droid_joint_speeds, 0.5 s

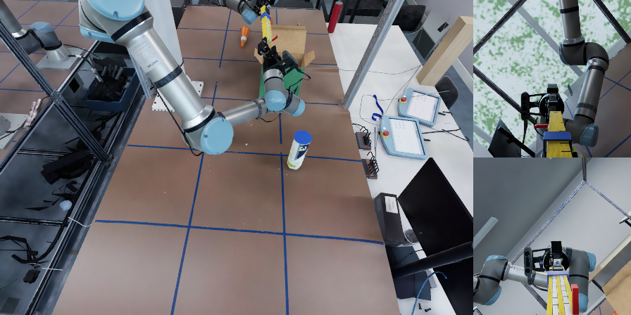R joints 52 -50 68 54 119 94, 490 -137 432, -10 97 20, 69 22 -69, 61. L joints -51 -125 -97 -178 -125 14, 470 43 471, 9 -97 -23, -72 9 -69, 23. Camera 421 -1128 995, -4 57 -82, 100 7 0

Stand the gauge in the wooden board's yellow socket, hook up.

[-0.03, 0.03, 0.01, -0.06, -0.01, -0.04, 0.35, 0.00, 0.00, 0.00, 0.00, 0.00, 0.00, 1.00]
